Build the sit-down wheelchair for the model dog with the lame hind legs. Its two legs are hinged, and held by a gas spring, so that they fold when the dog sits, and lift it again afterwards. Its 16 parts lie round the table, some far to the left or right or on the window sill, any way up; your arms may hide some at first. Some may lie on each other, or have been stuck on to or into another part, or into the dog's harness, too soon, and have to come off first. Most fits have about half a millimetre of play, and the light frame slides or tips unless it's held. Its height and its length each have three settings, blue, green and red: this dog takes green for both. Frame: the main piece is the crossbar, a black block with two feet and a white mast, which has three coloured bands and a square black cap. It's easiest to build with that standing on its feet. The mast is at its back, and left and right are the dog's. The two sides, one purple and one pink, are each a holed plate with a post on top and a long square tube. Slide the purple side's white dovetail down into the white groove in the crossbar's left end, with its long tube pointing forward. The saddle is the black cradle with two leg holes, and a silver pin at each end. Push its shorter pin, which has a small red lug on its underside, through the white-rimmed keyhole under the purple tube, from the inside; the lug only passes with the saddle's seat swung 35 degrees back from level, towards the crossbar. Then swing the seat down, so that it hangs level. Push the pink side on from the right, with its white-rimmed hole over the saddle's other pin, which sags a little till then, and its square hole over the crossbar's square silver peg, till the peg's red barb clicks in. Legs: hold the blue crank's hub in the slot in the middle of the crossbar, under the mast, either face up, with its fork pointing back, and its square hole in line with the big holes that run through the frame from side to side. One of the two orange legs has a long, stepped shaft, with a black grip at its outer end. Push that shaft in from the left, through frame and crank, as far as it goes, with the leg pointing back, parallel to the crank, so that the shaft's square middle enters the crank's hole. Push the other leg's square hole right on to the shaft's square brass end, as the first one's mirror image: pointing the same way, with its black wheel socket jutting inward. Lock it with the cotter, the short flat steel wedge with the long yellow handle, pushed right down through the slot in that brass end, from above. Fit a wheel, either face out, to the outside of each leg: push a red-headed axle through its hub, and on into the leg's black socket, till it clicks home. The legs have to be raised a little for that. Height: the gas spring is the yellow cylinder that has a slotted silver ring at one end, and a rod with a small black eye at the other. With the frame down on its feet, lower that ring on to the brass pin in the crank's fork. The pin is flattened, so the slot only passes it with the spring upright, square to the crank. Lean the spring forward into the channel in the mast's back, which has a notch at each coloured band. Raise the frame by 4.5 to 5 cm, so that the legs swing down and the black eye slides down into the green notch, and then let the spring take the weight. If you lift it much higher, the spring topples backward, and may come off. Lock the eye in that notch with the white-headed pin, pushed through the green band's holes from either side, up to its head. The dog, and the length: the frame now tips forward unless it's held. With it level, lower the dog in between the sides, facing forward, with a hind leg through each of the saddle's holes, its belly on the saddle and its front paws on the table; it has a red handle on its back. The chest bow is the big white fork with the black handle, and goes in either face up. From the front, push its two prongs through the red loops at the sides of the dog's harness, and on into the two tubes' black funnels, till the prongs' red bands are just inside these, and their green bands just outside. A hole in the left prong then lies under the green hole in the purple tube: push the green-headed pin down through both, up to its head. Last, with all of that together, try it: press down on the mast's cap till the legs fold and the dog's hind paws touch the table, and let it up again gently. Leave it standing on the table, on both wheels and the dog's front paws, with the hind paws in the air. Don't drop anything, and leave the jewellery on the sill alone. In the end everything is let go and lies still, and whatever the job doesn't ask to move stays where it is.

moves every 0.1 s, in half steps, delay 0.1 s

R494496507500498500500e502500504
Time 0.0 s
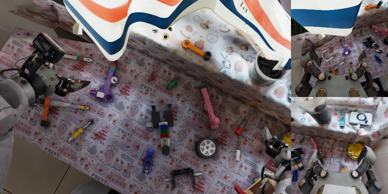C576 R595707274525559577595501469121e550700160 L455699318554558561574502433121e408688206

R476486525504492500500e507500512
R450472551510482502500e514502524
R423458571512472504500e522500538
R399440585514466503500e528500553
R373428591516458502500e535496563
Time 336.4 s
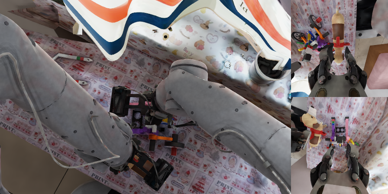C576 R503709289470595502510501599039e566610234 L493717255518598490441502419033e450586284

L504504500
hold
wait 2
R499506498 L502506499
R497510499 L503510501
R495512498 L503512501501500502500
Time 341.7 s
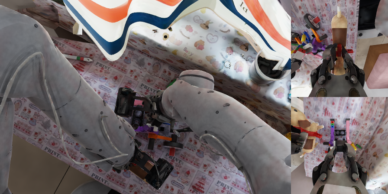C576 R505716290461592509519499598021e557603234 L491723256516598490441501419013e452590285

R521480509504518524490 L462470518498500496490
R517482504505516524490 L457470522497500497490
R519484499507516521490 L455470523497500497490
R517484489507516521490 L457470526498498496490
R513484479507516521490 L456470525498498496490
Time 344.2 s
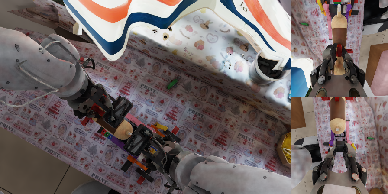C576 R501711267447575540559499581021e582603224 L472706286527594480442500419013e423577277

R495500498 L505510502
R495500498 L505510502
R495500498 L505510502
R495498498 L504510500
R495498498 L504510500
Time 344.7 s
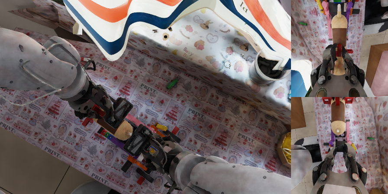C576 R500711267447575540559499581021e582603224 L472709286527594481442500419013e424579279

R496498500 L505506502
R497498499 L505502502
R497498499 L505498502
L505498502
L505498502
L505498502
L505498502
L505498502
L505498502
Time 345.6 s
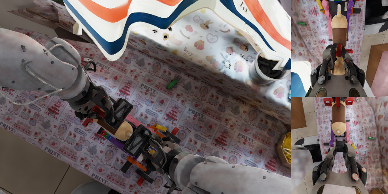C576 R500711267446575540559500581021e582603224 L472710286527594481442500419013e424580280

hold
hold
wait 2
L503504497501500502490
L505508496504500505490
L506508493504500505490
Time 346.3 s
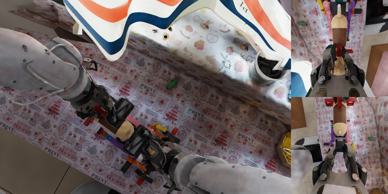C576 R500711266446575540559500581021e582603224 L473711286526595483442501418013e425580280

L507508491502500504490
L507510491503500503490
L505510491503500503490
L502510490
L500512496
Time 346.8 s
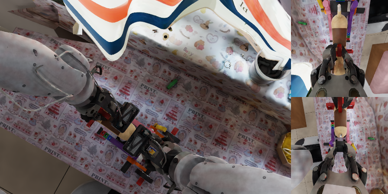C576 R500711267446574540559500581021e582603224 L475713285524596485443502418013e428581281

L499512498
L498512501
L500512500
L500510500
L500510500
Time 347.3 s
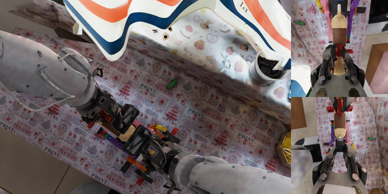C576 R500711267446574540559500581021e582603224 L475716285524596485443501418013e429583283

L498512501
L498510501
L498510501
L500512500
L500512500
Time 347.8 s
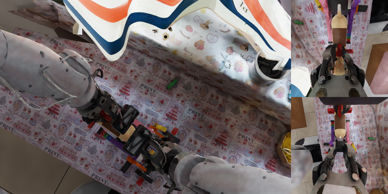C576 R500711267446574540559500581021e582603224 L475718285524596485443501418013e430585284

L500512500
L500512500
L500512500
L498508501
L498508501
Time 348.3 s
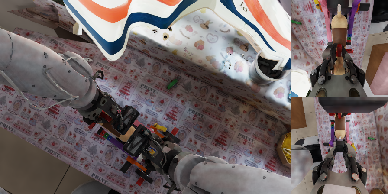C576 R500711267446574540559500581021e582603224 L474721285524596485443501418013e431587286

L500510500
L500512500
L500508500
L500508500
L500510500
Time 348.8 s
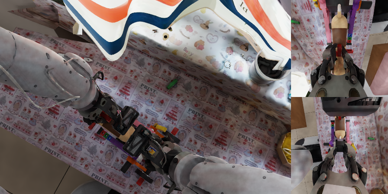C576 R500711267446574540559500581021e582603224 L474723285524596485443501418013e432589287

L500512500
L500512500
L500512500
L500508500
L502508499
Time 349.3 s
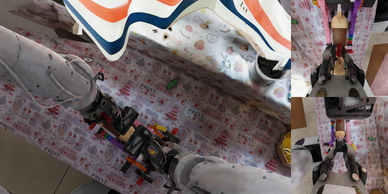C576 R500711267446574540559500581021e582603224 L474726285523596485443501418013e432591288

L502510499
L500506500
L496502502
L500500500
hold
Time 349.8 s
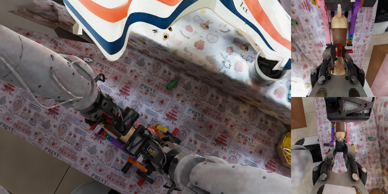C576 R500711266446574540559500581021e582603224 L475727285524596485442501418013e433592289

hold
hold
hold
L498500501500500500518
L498500501500500500518
L500500500500500500514
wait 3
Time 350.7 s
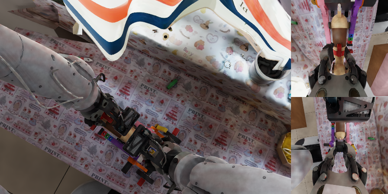C576 R500711266446574540559500581021e582603224 L475727285524596485442501418029e432590288

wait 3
L493476503
L486450508
L472444520499496498500
L458450530499494498500
L445466536499492498505
R502500499501500502490 L444476538501490497505
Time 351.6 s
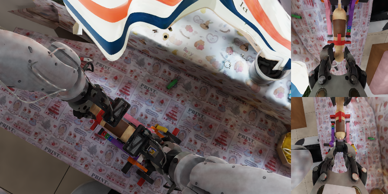C576 R500711266446574540559500581021e582603224 L467716290525596484444501417031e424584283

L441482540502490499500
R504502498501500502490 L441486542500490500500
R505502496502500504490 L440490544499490498500
R505502496 L443494541499490498500
R505502496 L443502541500488500505
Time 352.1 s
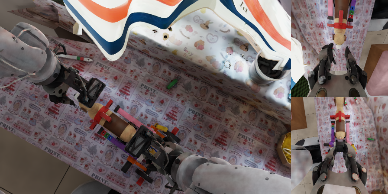C576 R500711267445573541559500581021e583603223 L453713299527595486451501413034e416582279

R505502496501500502490 L442508543500488500505
R503502497 L445510540499490498500
R503502497502500504490 L446520537499490498500
R505502496 L445528540498490501500
R505502496500500504490 L446530537498490501500
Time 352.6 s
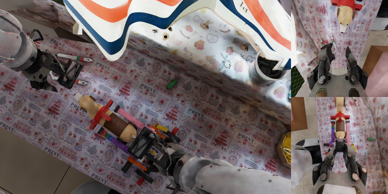C576 R501710266443571542559500581021e584604222 L440715310529595489459502409038e410586280

R505502496 L449532538499490498500
R504502498501502502490 L446534537497488499500
R504502498 L446536537498488501500
R503502497 L450534540500490500500
R501502497 L449536538499490498500
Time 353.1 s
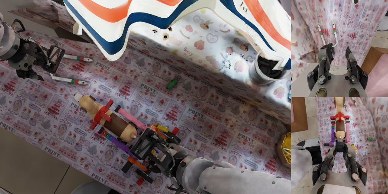C576 R502710266442569542559501581021e586604222 L427723320531595491467502406038e406597284

L447536539499490498500
L446536537497490499500
L447534539498490501500
L447536539500490500500
L452536535499490498500
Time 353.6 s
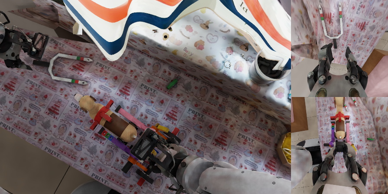C576 R502710266442569542559501581021e586604222 L414732332534594493476502403038e405611288

L458536528498490501500
L466532523498492501500
L475524517
L489524509
L499524503
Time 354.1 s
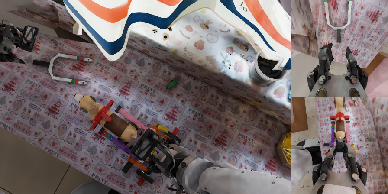C576 R502710266442569542559501581021e586604222 L406739338534594495481501402038e406623290

L504520498
L504516498500498500500
L504514500
L503512501
L503512501
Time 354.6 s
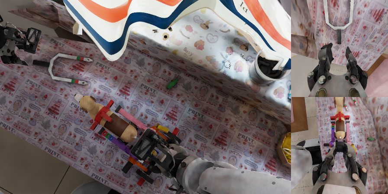C576 R502710266442569542559501580021e586604222 L407743338534594495482501402038e407627291

L504512500
L504510500
L500504500
hold
hold
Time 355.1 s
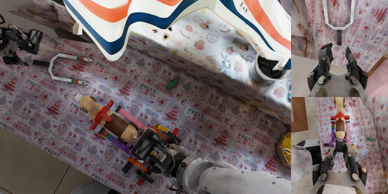C576 R502710266442569542559501580021e586604222 L407745338534594495482501402038e408629291

hold
L502506499
L504510498
L504512498
L504512500
L504510500
L504510500
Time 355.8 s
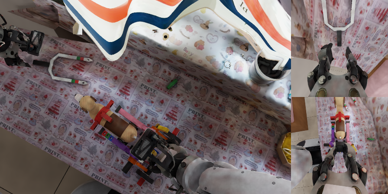C576 R502710266442569542559501580021e586604222 L408747337534594495482501402038e408631291

L504512500501500502500
L504512498
L506512498
L506512498
L506512500
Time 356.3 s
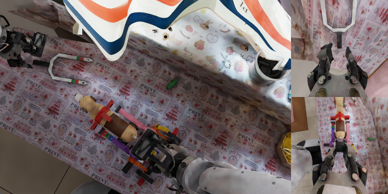C576 R502710266442569542559501580021e586604222 L409750337534594495482501402038e409633291

L504512500
L502508499
L504508498
L506510500
L504512500
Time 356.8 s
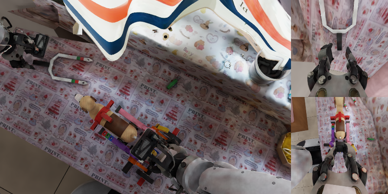C576 R502710266442569542559501580021e586604222 L410752337534594495482501402038e410635291

L502508499
L504508498
L506510500
L506512500
L502508499
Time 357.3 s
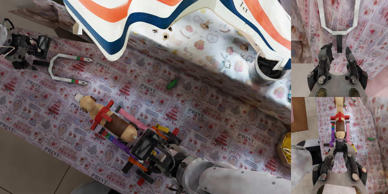C576 R502710266442569542559501580021e586604222 L411754337534594495482501402038e411637291

L500504500500500500461
L500502500500500500461
L502500499500500500475
L502500499500500500485
L502500499500500500485
